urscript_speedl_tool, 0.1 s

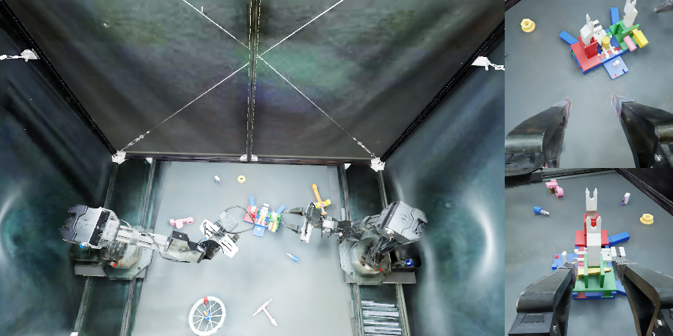R 158 1161 333, -92 26 28, 29 0 96, 37. L -48 1103 273, 42 73 54, 75 5 -66, 43. Camera 1269, 2 90 43, 100 -3 0

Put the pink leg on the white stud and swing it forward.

speedl(in_tool([0.000, 0.000, 0.000, 0.00, 0.00, 0.00]), a=5) # right
rq_move(96) # right
speedl(in_tool([-0.056, -0.130, -0.051, -0.19, -0.20, 0.22]), a=5) # left
rq_move(69) # left
